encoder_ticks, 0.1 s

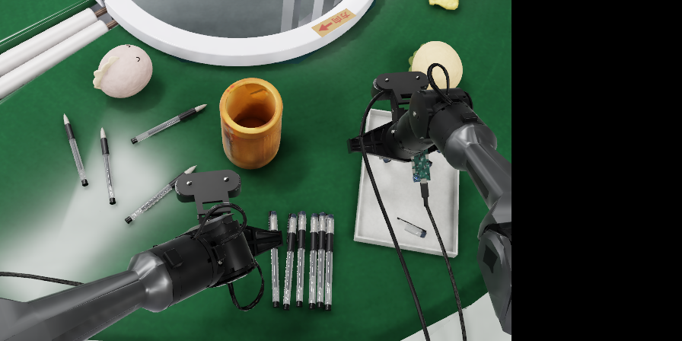R joints 6 121 -84 2 43 -1, 458 -237 33, 27 4 -96, -11 99 1, 25. L joints -55 108 -72 24 52 -75, 286 32 72, 37 6 -93, -13 99 1, 20. Camera 7 -9 850, 45 -1 -89, 0 -100 2
2111,3420,1089,2075,2533,2042,25,1423,3274,1226,2321,2640,1200,20

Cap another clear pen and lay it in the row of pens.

2114,3416,1084,2071,2520,2041,26,1495,3255,1266,2310,2596,1249,21
